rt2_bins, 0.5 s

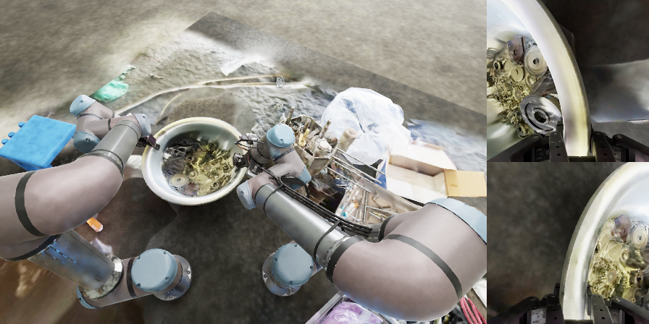R 364 -61 140, 14 40 -91, 30 86 42, 30. L 488 304 140, 6 -50 -86, 24 85 -47, 30. Camera -105 -47 974, 52 -3 -85, -3 -100 1

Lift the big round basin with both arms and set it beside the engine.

0 146 138 129 128 128 128 254 148 138 129 128 128 126 255
